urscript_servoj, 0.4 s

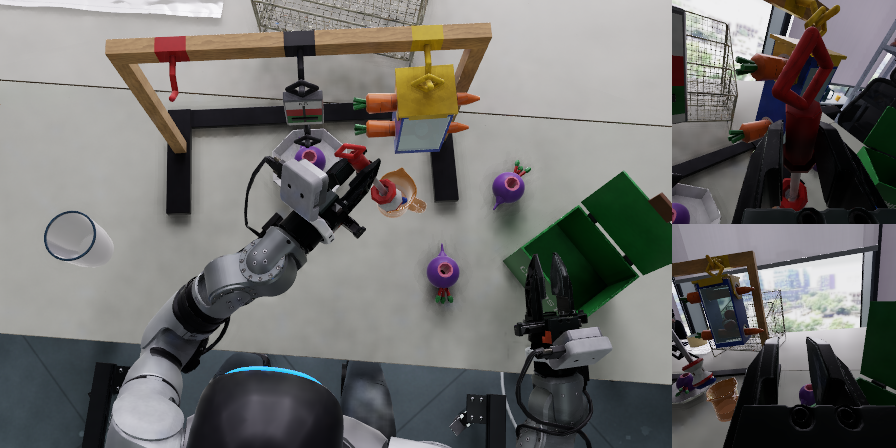R joints 23 -34 -30 -25 59 -5 26, 248 -278 192, 96 18 23, 21 -97 -14, 18. L joints -46 14 -24 -26 -59 36 33, 344 -54 220, 81 -59 -1, -56 -77 31, 18. Camera 86 -43 927, 24 2 -97, 10 -100 0
servoj([0.4047, -0.5855, -0.5310, -0.4399, 1.0274, -0.0837, 0.4494]) # right
rq_move(198) # right
servoj([-0.7974, 0.2523, -0.4201, -0.4458, -1.0219, 0.6301, 0.5733]) # left
rq_move(198) # left

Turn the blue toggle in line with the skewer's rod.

servoj([0.3139, -0.5123, -0.3532, -0.4176, 0.9715, -0.1514, 0.6020]) # right
rq_move(193) # right
servoj([-0.5566, 0.4106, -0.2518, -0.4097, -1.0377, 0.3764, 0.1214]) # left
rq_move(253) # left
